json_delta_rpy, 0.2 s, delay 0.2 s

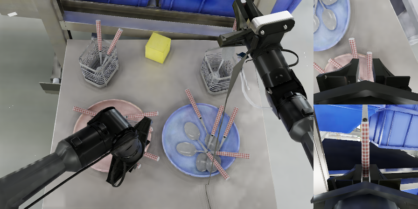R 504 -193 324, 95 30 8, -30 95 0, 11. L 229 33 101, 7 -16 -99, -86 48 -14, 23. Camera -2 8 860, 44 -3 -90, 1 -100 3

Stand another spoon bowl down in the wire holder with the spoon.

{"right": {"position": {"x": 0.1, "y": -0.1, "z": -3.1}, "grip": 0.00}, "left": {"position": {"x": 0.1, "y": 0.1, "z": -2.1}, "rotation": {"roll": 0.2, "pitch": 0.3, "yaw": 0.1}, "grip": 0.26}}
